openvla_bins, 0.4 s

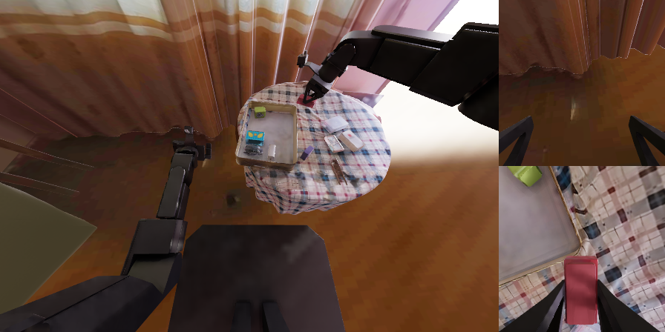R 219 -255 525, -27 34 90, 51 -74 43, 30. L -239 -97 631, -8 -49 87, 99 6 13, 99. Base. Camera 418, 0 -50 -87

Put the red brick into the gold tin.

100 132 115 130 121 121 47 128 128 128 128 128 128 253 128 128 128
